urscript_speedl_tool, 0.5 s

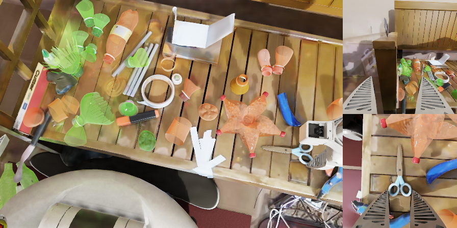R 366 792 133, 0 100 0, 14 0 99, 57. L -399 603 139, 20 35 92, 98 0 -21, 119. Camera 809, 0 96 29, 100 0 0

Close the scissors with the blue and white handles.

speedl(in_tool([0.001, -0.001, 0.001, 0.00, 0.00, 0.00]), a=5) # right
rq_move(149) # right
speedl(in_tool([0.000, 0.000, 0.000, 0.00, 0.00, 0.00]), a=5) # left
rq_move(3) # left
